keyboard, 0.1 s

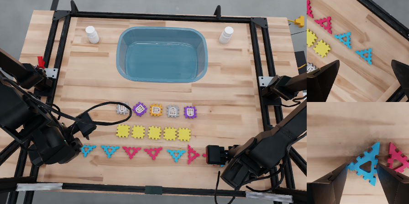R 273 754 43, 0 100 0, -100 0 5, 41. L -239 630 70, 15 97 -20, -81 1 -58, 79. Camera 778, 0 95 32, 100 -1 0

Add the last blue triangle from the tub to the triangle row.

R> d1 f1 s1 z13
